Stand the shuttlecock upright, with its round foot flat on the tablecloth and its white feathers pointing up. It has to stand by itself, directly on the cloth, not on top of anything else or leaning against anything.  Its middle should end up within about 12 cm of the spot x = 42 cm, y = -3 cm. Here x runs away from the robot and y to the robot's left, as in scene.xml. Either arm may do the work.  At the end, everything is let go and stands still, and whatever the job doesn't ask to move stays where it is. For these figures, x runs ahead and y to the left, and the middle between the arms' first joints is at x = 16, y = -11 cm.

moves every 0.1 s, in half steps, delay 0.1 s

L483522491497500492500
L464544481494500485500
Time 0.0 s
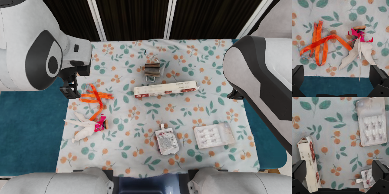C568 R569635316499600499500499400085e567549198 L443634315501600501502501400085e442550196

L451564473493500477500
L442580467492500473500
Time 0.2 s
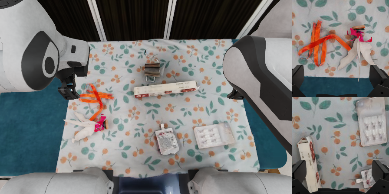C568 R569635316499600499500499400085e567549198 L441636314504600500503499400085e442550196

L442586467492500471500
L446586468490500470500
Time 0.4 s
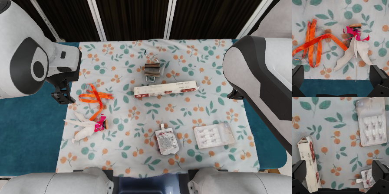C568 R569635316499600499500499400085e567549198 L436641311510600498503498400085e440550196

L449586472490500470460
L449586474490500470460
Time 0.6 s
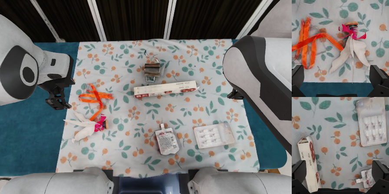C568 R569635316499600499500499400085e567549198 L432646308516599496502495400083e439549197

L449584476490500470460
L447586474490500470474
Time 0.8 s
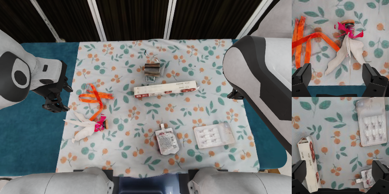C568 R569635316499600499500499400085e567549198 L428651306523597494502493400059e438548200

L447586474488500470489
L449582476490500472500
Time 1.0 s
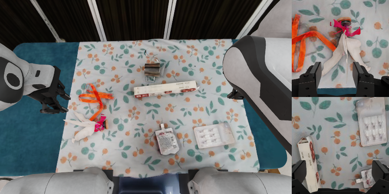C568 R569635316499600499500499400085e567549198 L424656304529595492501491400041e437547204

L462564484491500478500
L463554491493498481500
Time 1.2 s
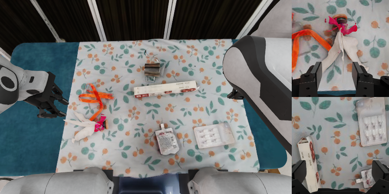C568 R569635316499600499500499400085e567549198 L421662301536593490500489401040e435545209

L466544495494500483500
L468540497494500485500
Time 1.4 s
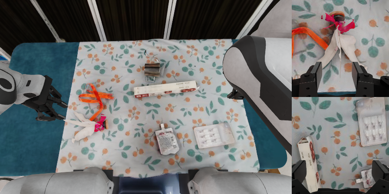C568 R569635316499600499500499400085e567549198 L418665300539591489500488401040e434544213

L470538496494500487500
L474534496494500489500
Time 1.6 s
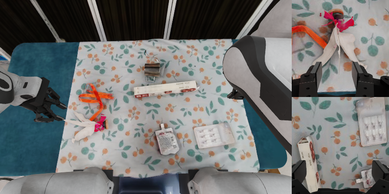C568 R569635316499600499500499400085e567549198 L416667299542590488500487401040e433543217

L480530497495500489500
L482526499495500489500
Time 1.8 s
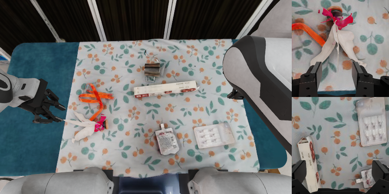C568 R569635316499600499500499400085e567549198 L415669299544589487500486401040e432543220

L484524498497500490500
L484524498497500490500
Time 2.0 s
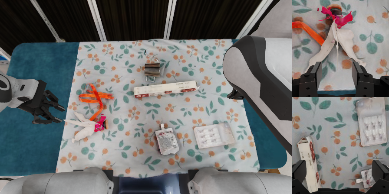C568 R569635316499600499500499400085e567549198 L414671298545588487500485401040e432543222

L484522498495500491500
L488518500497500492500
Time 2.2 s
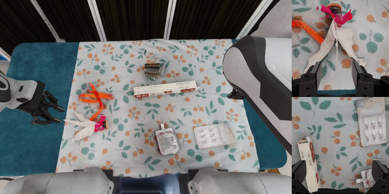C568 R569635316499600499500499400085e567549198 L413672298546588487499485401040e431543224

L492514501497500493500
L496512501497500493500
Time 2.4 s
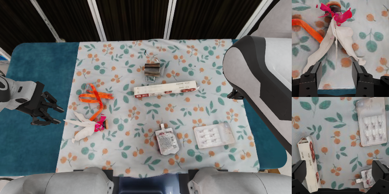C568 R569635316499600499500499400085e567549198 L412672298547587486499485401040e431542225

L498510502497500493500
L500508502
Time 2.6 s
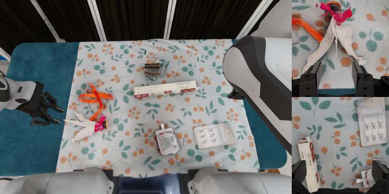C568 R569635316499600499500499400085e567549198 L412673298547587486500485401040e431542226

L498508502
L498508502
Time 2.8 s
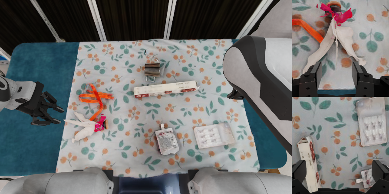C568 R569635316499600499500499400085e567549198 L412673298548587486500485401040e431542227

L498506502
L500504502
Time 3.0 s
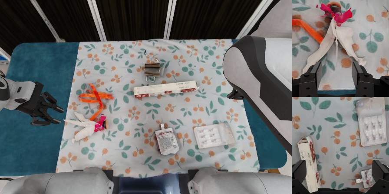C568 R569635316499600499500499400085e567549198 L412673298549586486499484401040e431542229

hold
hold
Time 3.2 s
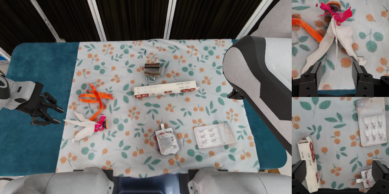C568 R569635316499600499500499400085e567549198 L411674298549586485499483401040e431542230

L502496500
L502496498
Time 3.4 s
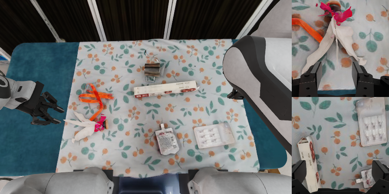C568 R569635316499600499500499400085e567549198 L411674298549586484499483401040e431542231

L502496498
L502496498
L502496498
L502496498
L502496498
L517510496
L531524494
L542544492
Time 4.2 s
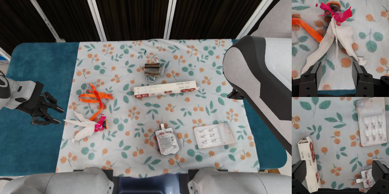C568 R569635316499600499500499400085e567549198 L412674298550585484499483401040e431542231

L544556490
L540562490
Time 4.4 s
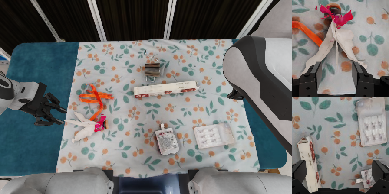C568 R569635316499600499500499400085e567549198 L415676298550585485499483401040e430542231

L530560488
L520554489
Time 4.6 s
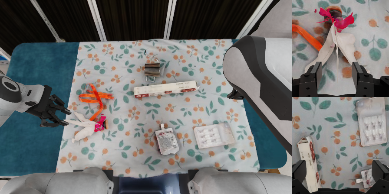C568 R569635316499600499500499400085e567549198 L418679297551585486499484401040e430542232

L513548492
L507540495
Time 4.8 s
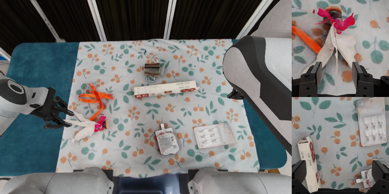C568 R569635316499600499500499400085e567549198 L420682296551585486499484401040e430542233

L505536495
L505534495
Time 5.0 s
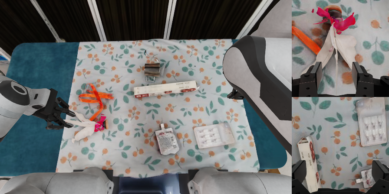C568 R569635316499600499500499400085e567549198 L421684296551585486499484401040e430542235

L507536495
L507536495
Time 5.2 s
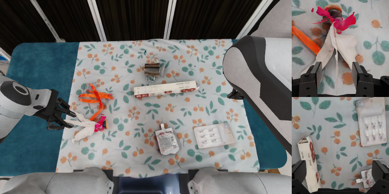C568 R569635316499600499500499400085e567549198 L421685296551585486499484401040e430542236

L505534495499502506500
L503530494497502506500
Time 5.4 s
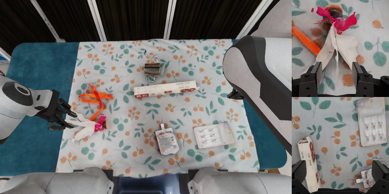C568 R569635316499600499500499400085e567549198 L422686296551585487500485401040e431542237

L501524496
L501520496
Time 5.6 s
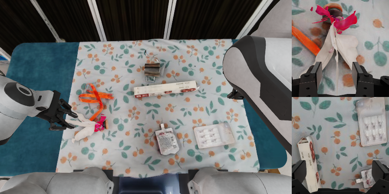C568 R569635316499600499500499400085e567549198 L422686296551585486500484401040e431542237

L498518498
L498518498
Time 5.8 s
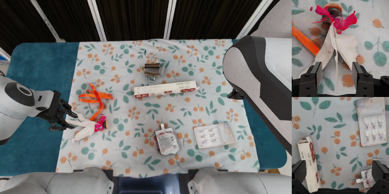C568 R569635316499600499500499400085e567549198 L422687296551585486499484401040e431542238

L501518496499500504460
L501514496499500504460
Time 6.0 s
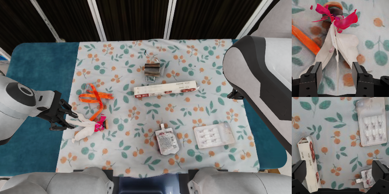C568 R569635316499600499500499400085e567549198 L422687296550586486499484401039e431542238

L499508496500500502463
L498502498500500500478
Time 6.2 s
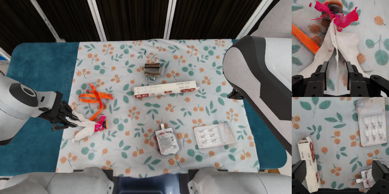C568 R569635316499600499500499400085e567549198 L422689295549586485499484401014e431543240

L498496502500500498493
hold
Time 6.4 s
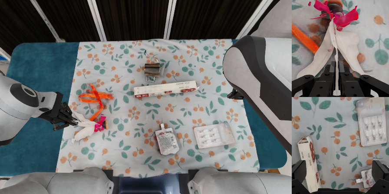C568 R569635316499600499500499400085e567549198 L422689295549586485499484401003e431543240

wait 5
L512456502498500516497
L524414503495500534497
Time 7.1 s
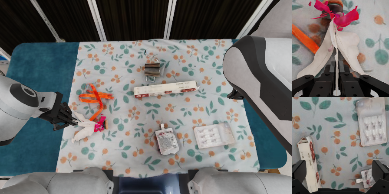C568 R569635316499600499500499400085e567549198 L422689295549586485499483401003e431543240

L546398507493500548497
L566394507498498554497
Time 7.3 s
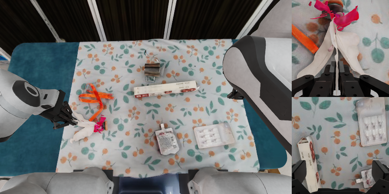C568 R569635316499600499500499400085e567549198 L423686296542589480499478402003e432542235

L573414496496488552497
L568436479489478549497
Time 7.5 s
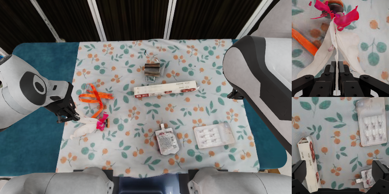C568 R569635316499600499500499400085e567549198 L429678298531593478502476403003e435542226

L556456474483472546497
L548466475478468543497
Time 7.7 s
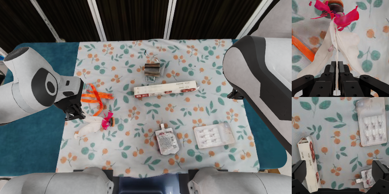C568 R569635316499600499500499400085e567549198 L436673298522594475510473404003e438543218

L547472483477468545497
L550470493475468545497
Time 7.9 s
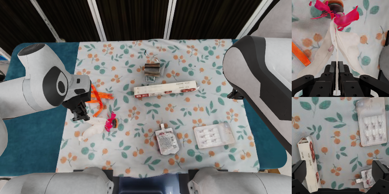C568 R569635316499600499500499400085e567549198 L441672295516594470520467408003e440543217

L552468504475468545497
L555470512475466545497
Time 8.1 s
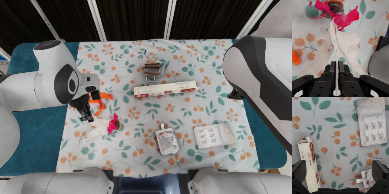C568 R569635316499600499500499400085e567549198 L446670294509593465530463412003e442543217

L558476519474466543497
L564482521472464542497
